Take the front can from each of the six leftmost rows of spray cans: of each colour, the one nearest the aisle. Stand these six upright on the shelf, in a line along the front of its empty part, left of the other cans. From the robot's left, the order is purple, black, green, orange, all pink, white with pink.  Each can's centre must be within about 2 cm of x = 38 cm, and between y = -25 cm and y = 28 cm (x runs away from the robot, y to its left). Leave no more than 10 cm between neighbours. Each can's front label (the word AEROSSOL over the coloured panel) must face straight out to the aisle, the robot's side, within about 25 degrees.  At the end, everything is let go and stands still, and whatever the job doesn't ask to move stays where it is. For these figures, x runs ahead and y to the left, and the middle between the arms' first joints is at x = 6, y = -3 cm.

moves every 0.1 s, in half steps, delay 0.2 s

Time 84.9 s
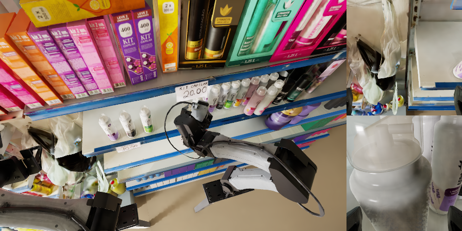C557 R528651364516524596598506482081 L394612294477556580596500528098

R478508500496438487500
R472506497498436489500
R470504497497434491500
R468502494499432496500
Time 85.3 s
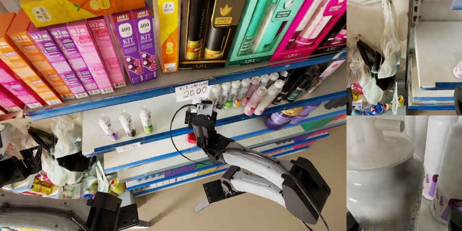C557 R528652365497526597600502502081 L394612294477556580596500528098

R465500492501432496500
R460502487500430498500
R460500483500428498500
R461498481502428498500
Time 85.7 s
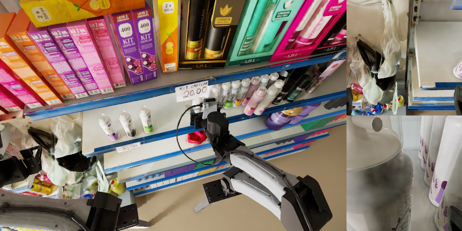C557 R529653366476528593597500525081 L394612294477556580596500528098

R459496479504426501500
R459494477504426501500
R461486477506426501500
R463472479510442504500
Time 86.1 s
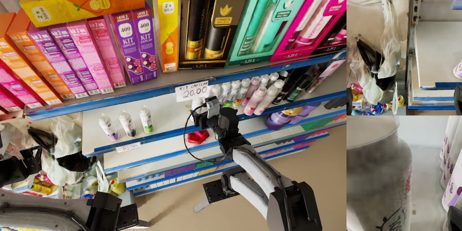C557 R528655367453530583587502549081 L394612294477556580596500528098

R465462482513458504500
R472462485512472502500
R485466493512482502500
R490466498510488502500
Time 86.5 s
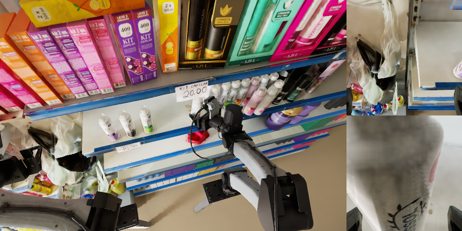C557 R525657364435531570574504567081 L394612294477556580596500528098

R492468501510490502500
R494474501508494501500
R498486500504496501500
R500494500
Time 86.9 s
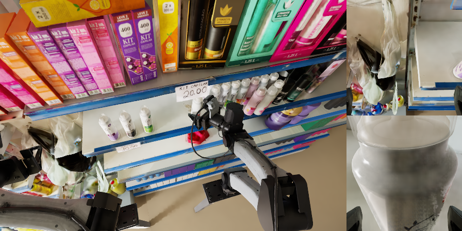C557 R523654364432528567570502571081 L394612294477556580596500528098

R500494500
hold
hold
hold
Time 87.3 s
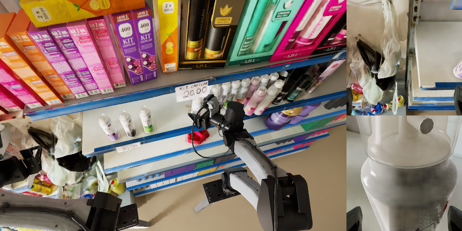C557 R523653364430527566569501572081 L394612294477556580596500528098

R502500500502502500460
R502500500500502500460
R502502500500502500460
R500502500500502500460
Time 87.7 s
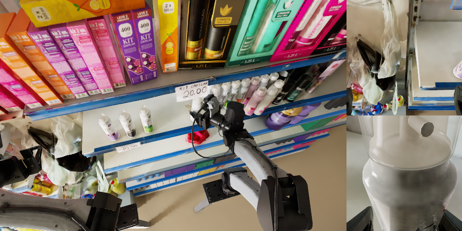C557 R523652364430527567569501572052 L394612294477556580596500528098

R500502500500502500460
R502502500500502500460
R502496500
R500490500
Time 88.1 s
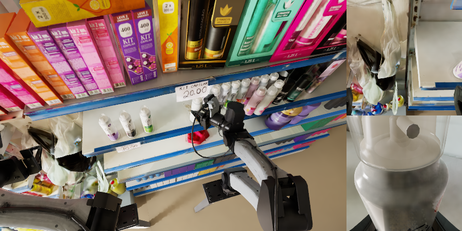C557 R523652364431527567570501572044 L394612294477556580596500528098

R500484500
R500476502
R499476504
R499478504
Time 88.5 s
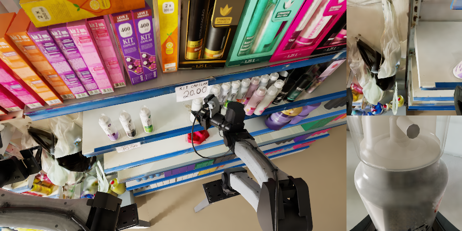C557 R523652363431528567570502571044 L394612294477556580596500528098

R497480504
R497482504
R497484504
R499484504
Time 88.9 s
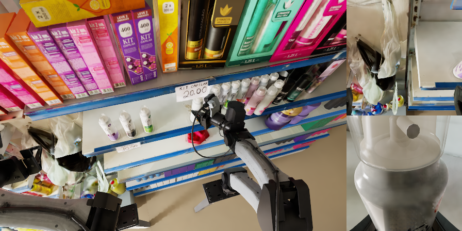C557 R524652363431528567570502571044 L394612294477556580596500528098

R499486504
R500490502
R498494500
hold
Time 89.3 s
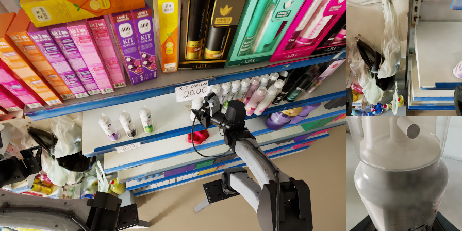C557 R524650364431527567570501571044 L394612294477556580596500528098

hold
hold
R486502498500508500490
R474500495500516500490
R468502496498524500490
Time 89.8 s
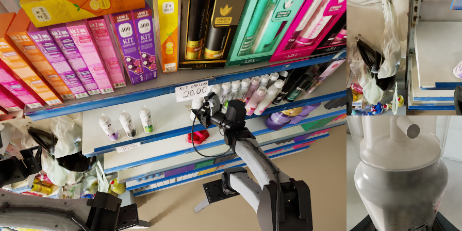C557 R523649364432527568570501571044 L394612294477556580596500528098

R476510500498532502490
R483518505496536499490
R489524504494538499490
R493530505492540499490
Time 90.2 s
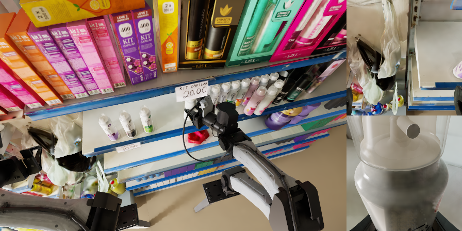C557 R515646362434525571573500568044 L394612294477556580596500528098

R493530505494542499490
R491530505494542497490
R493530505494544497490
R491520505498546498490
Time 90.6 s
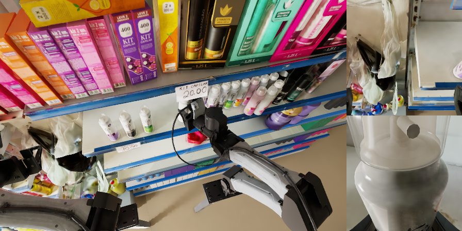C557 R509647360443526578581500559044 L394612294477556580596500528098

R489508506500548498490
R487498506502550500490
R487492504504552503490
R486496500506554501490
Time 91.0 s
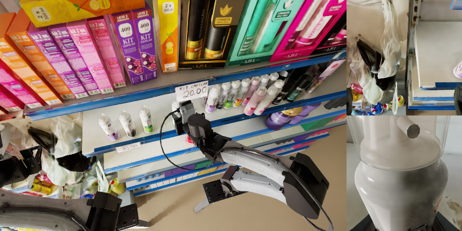C557 R502650358456530585589499546044 L394612294477556580596500528098

R484498497504556501490
R487502496504554501490
R489498496508552503490
R498496498509542506490
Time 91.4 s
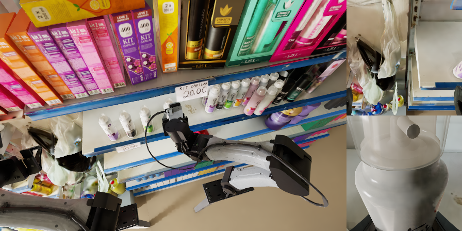C557 R495650356474530592596497529044 L394612294477556580596500528098

R502498498509538506490
R503500496508532503490
R501500496508526503490
R501502496508522503490
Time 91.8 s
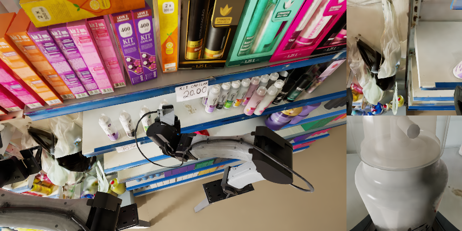C557 R491650355489530595599497512044 L394612294477556580596500528098

R501502496508522501490
R503504496506518501490
R504508499508514501490
R510512500508510501490
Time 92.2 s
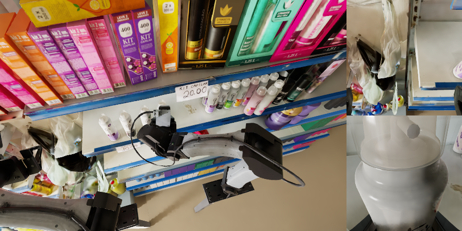C557 R489651355496530595600498504044 L394612294477556580596500528098

R510516500507508497490
R513518498505506493490
R513520496506506491490
R515520497504506490490
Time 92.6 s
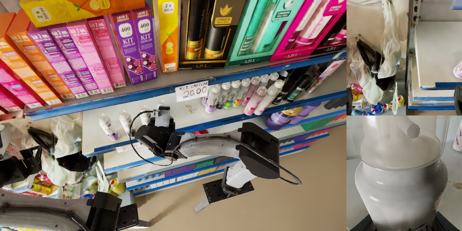C557 R488650355497529596600502502044 L394612294477556580596500528098

R517522497504506489490
R517522497504506489490
R517522497504506489490
R515520497504506489490
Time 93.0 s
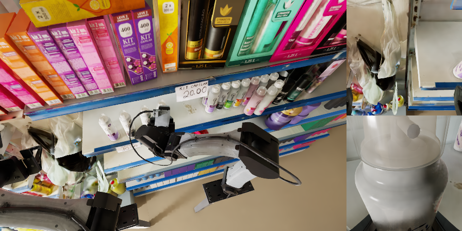C557 R488650355497528596600503502044 L394612294477556580596500528098

R511512498501504492490
R506506499
R504504499
R504504499
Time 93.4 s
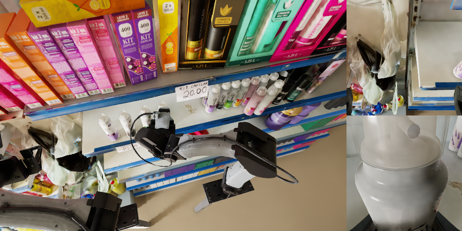C557 R490652355501527596600499500044 L394612294477556580596500528098

hold
hold
hold
hold
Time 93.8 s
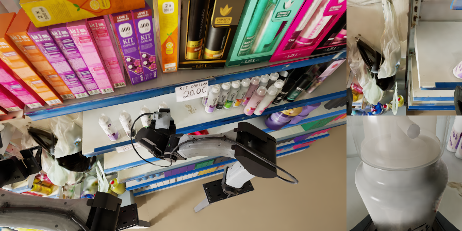C557 R490652355502526597600499499044 L394612294477556580596500528098

R498502500500498500520
R498502500500498500520
R498502500498498500517
R496498499
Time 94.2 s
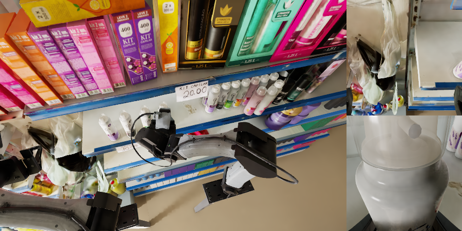C557 R490653354502526597600499498054 L394612294477556580596500528098

R496498499
R496498499
R495498485500494500500
R495498469500488500500
